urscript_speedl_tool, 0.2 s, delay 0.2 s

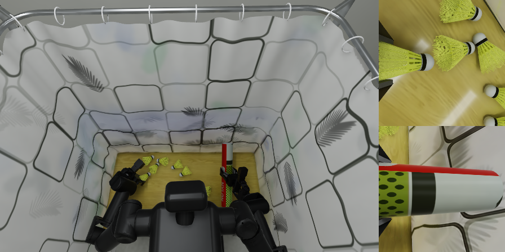R 217 1270 466, -32 44 84, 94 29 20, 66. L -324 1371 430, 31 93 18, 70 -10 -71, 47. Camera 1436, -1 85 52, 100 1 0

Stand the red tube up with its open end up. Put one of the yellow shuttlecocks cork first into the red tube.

speedl(in_tool([0.055, -0.013, 0.005, 0.05, 0.23, -0.25]), a=5) # right
rq_move(197) # right
speedl(in_tool([0.000, 0.000, 0.000, 0.00, 0.00, 0.00]), a=5) # left
rq_move(191) # left
